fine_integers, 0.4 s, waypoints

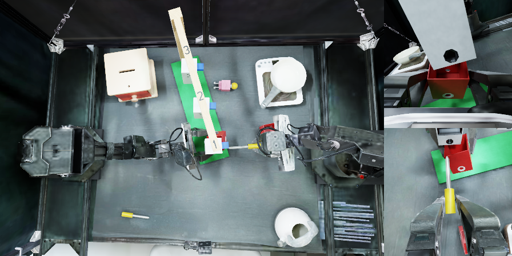R 31 -154 146, -6 68 -73, 100 7 -2, 14. L 47 -36 90, 15 -98 -12, -94 -10 -33, 49. Camera 3 2 851, 11 5 -99, 1 -100 -5
3082,-15397,14633,-17122,-18228,-6538,1435,4701,-3590,8953,12391,-14949,14829,4907

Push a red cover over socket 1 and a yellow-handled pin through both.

3067,-15342,14642,-17160,-18222,-6518,0,3712,-3098,9628,12329,-14914,14846,3758
